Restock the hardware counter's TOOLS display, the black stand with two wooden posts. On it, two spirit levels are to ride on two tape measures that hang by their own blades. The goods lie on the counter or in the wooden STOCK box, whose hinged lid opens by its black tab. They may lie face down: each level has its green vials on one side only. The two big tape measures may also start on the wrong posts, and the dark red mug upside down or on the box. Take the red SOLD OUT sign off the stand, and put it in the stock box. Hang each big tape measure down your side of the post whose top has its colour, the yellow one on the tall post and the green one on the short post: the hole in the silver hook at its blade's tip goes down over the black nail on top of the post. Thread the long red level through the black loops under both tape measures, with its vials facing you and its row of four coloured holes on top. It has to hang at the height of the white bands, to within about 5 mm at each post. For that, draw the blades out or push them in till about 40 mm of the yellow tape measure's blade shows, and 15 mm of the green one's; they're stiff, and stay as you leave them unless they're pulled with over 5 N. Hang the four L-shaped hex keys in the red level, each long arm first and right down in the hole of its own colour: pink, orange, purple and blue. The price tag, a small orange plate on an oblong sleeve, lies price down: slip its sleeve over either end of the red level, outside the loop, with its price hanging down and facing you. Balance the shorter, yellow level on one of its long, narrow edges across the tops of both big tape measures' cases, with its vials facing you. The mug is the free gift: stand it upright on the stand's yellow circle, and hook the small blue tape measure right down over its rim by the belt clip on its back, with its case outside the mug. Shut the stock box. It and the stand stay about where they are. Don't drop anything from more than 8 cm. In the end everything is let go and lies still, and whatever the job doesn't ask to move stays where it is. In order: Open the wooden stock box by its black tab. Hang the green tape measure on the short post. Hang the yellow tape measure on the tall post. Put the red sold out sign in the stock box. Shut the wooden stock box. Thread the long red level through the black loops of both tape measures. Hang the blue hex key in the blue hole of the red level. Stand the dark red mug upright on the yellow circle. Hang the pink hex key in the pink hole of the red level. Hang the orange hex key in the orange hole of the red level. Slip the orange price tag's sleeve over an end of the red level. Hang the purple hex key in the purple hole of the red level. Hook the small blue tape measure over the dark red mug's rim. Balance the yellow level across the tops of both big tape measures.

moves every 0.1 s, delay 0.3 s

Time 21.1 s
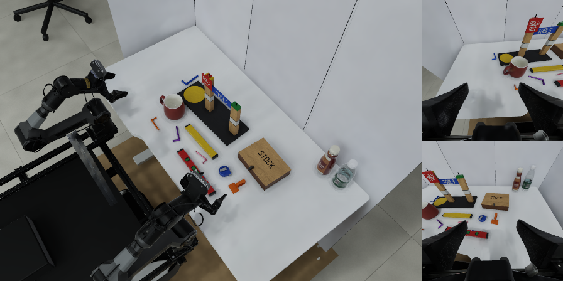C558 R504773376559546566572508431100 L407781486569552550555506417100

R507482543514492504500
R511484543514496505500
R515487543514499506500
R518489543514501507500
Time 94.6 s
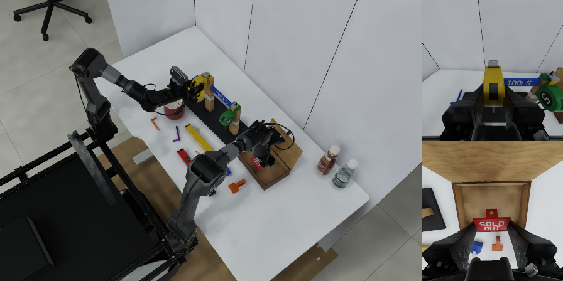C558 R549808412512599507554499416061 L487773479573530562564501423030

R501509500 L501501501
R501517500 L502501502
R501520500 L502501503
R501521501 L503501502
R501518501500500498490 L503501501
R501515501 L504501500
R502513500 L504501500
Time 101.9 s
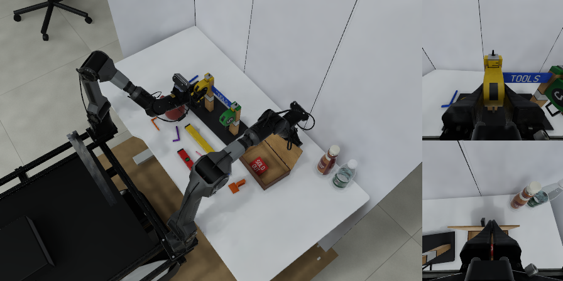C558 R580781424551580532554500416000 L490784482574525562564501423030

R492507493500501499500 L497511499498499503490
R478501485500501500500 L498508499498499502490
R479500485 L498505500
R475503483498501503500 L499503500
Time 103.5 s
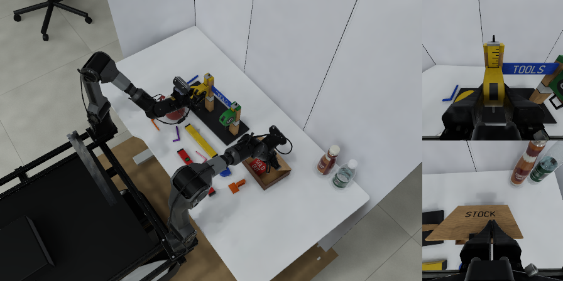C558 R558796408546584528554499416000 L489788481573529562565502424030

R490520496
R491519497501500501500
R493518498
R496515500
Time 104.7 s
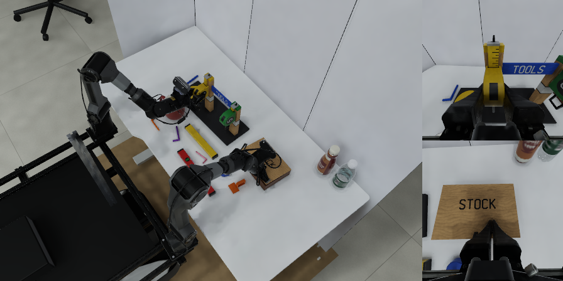C558 R552811404544586526553499415000 L489789481573529562565502424030

R499507502
R499505502
R498505501
R498505501
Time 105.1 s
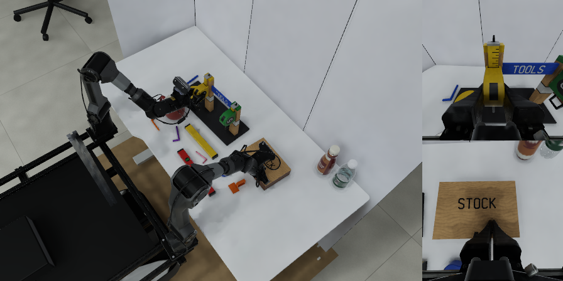C558 R552813404545585527553499415000 L489789481573529562565502424030

R498505501
R498505500
R498504500
R498504500
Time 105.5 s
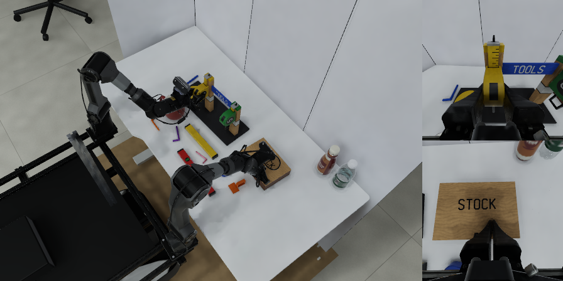C558 R552813404545585527553499415000 L489789481573529562565502424030

R498504500
R494492497 L500502500
R490480495499500502500 L500503500
R487469493 L500503500
R489458493
R492450496502499498518
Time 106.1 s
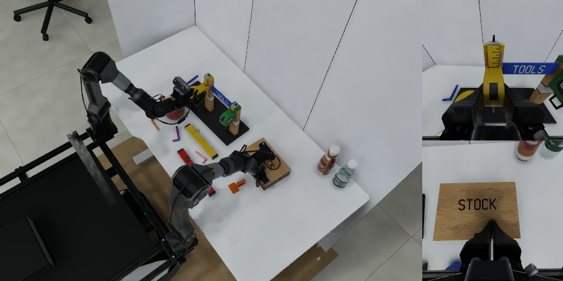C558 R550813404544586526553499415000 L489789481573529562565501424030

R492449495502499498518
R491450494502500498534 L501499501501501500523
R491450493502500498523 L501499500501501500523
R494463496502500498511 L491493491501501499518
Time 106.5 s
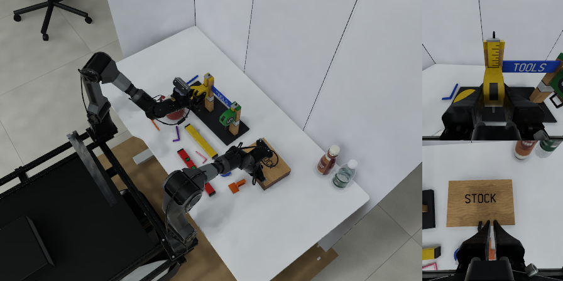C558 R546802401541588524553499415017 L489790481573529562565501424030

R497475498 L484478482503501496500
R499483500502499498500 L480476472503504496500
R501485500502499498500 L479478467503506497500
R501485501503500497500 L484481472503506498500
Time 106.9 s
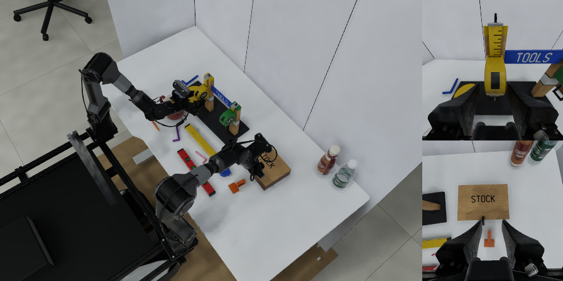C558 R544794399541588524553499415039 L485794479572534561564502424051

R501488501502500497500 L487484470503509499500
R501492500 L488487467503511500500
R501496500 L488490462503513501500
R501498499 L492488472503510500500
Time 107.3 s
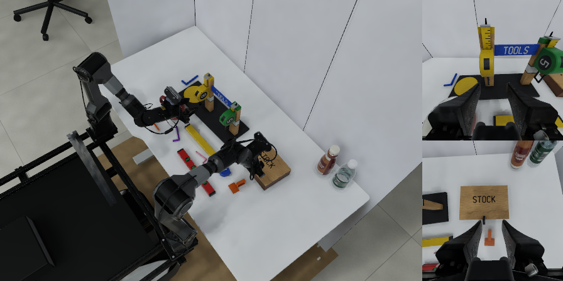C558 R544791400542587526553499415039 L478794466576536554557502418051

L495489471503511500500
L497490466502513500500
L499491464501514500500
L505493460501518501500
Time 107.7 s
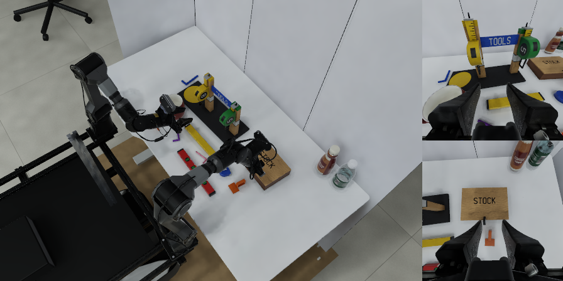C558 R544790400543587526553499415039 L475795457579539547549505413052

L510495458501520502500
L511492466501517501500
L518491465501519500500
L525492463501522500500
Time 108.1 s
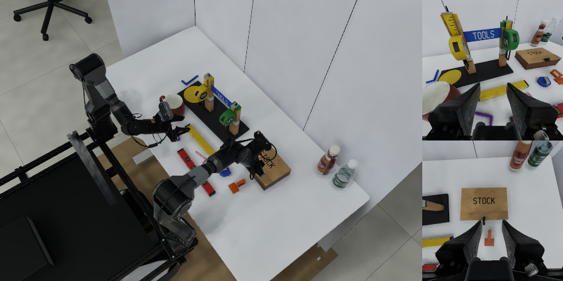C558 R544790400543587526553499415039 L474799445584545531532505406052

L528493461502525501500
L528493462503527501500
L525493464504527501500
L522493465504527500500
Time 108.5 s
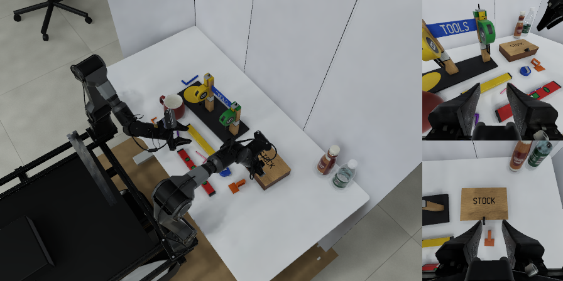C558 R544790400543587526553499415039 L478802435585551514514504401052

L519493467504527500500
L517494469505527500500
L514494473505527500500
L511495476506527500500
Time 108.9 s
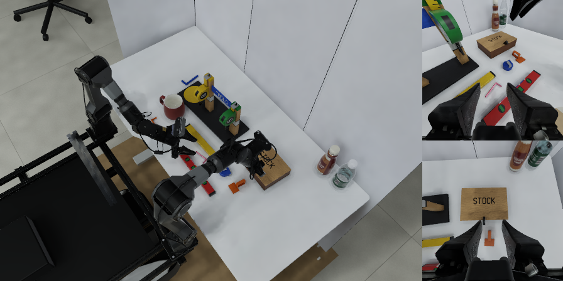C558 R544790400543587526553499415039 L483805425582557490486504401052

L508496479506526500500
L506496481506526500500
L503497485506526501500
L501498488506527501500
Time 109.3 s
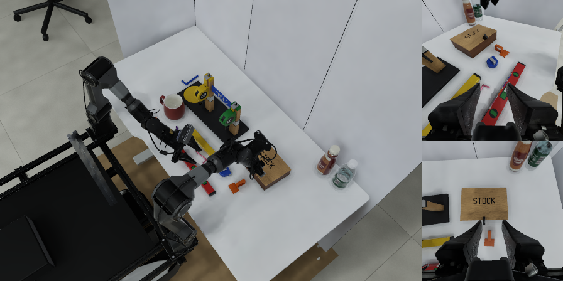C558 R544790400543587526553499415039 L485810418571563470459503409052

L498498492506526501500
L498497495505523500500
L499495497504518499500
L501493500504515497500
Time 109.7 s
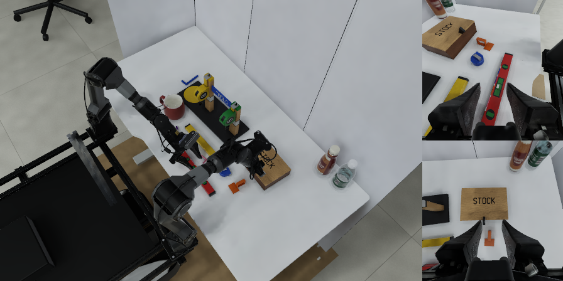C558 R544790400543587526553499415039 L483814414555571455436502423052

L502492501504513497500
L502492501504513497500
L502493502504513496500
L502493502504512496500
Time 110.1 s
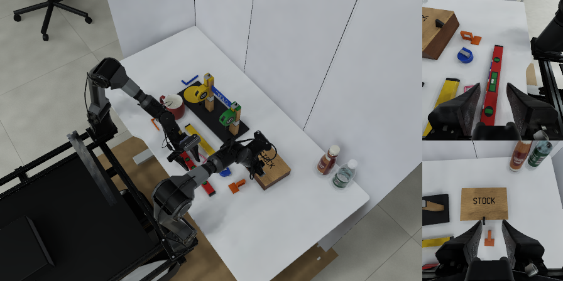C558 R544790400543587526553499415039 L480817414542575449424498435052

L505491502503509495500
L507489501503506494500
L509488501502504493500
L510487501502504493500
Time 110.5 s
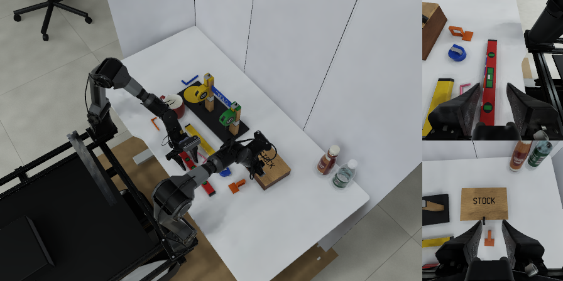C558 R544790400543587526553499415039 L478818415535577446419496441052

L510487501502503493500
L510487501502503493500
L508490501501502494500
L505492501501501496500
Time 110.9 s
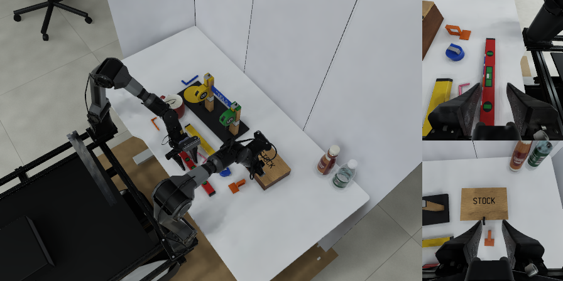C558 R544790400543587526553499415039 L478818415535577446418497443052

L504493501500501497500
L503494500
L501496500
L500498500
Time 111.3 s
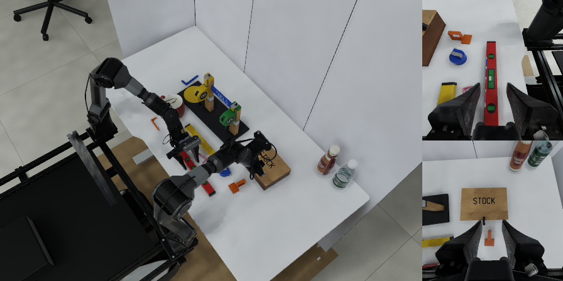C558 R544790400543587526553499415039 L480816415536576446417501445052

hold
hold
hold
hold
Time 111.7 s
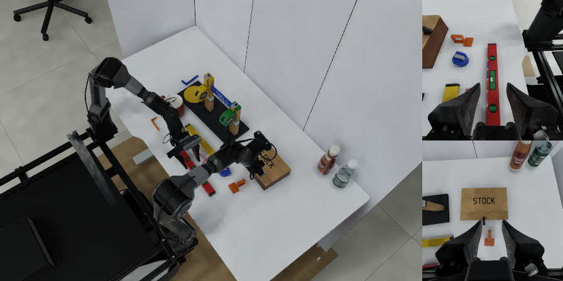C558 R544790400543587526553499415039 L480815415537576446416502445052

L504507495501499500500
L508513491
L510516490
L509518488
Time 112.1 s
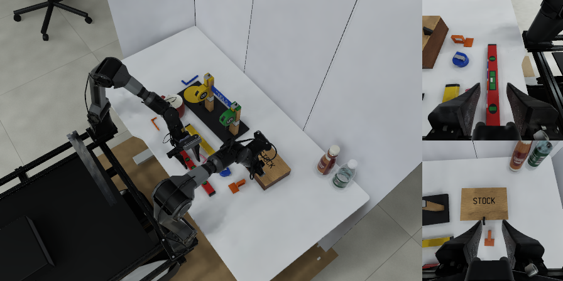C558 R544790400543587526553499415039 L480815415537575446417502445052

L507517488
L507516488
L505512491
L503508494
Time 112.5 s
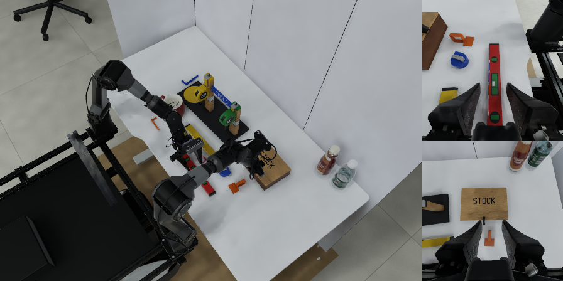C558 R544790400543587526553499415039 L483820412538576447417502444052

L501505496
L500504496
L500504496501501500460
L500504496501500500460
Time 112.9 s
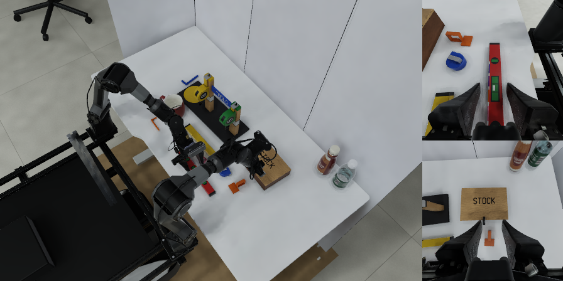C558 R544790400543587526553499415039 L484821411538576447417502444052

L500504498501500500464
L500503499501500500473
L500503499501500500473
L500503500500500501473
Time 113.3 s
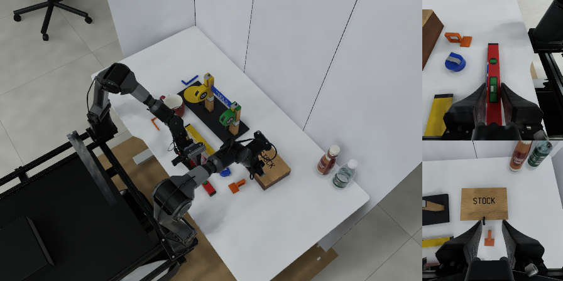C558 R544790400543587526553499415039 L484821410538575447417503444028

L499491501
L499480501
L500475502502501497490
L500471504503502493490
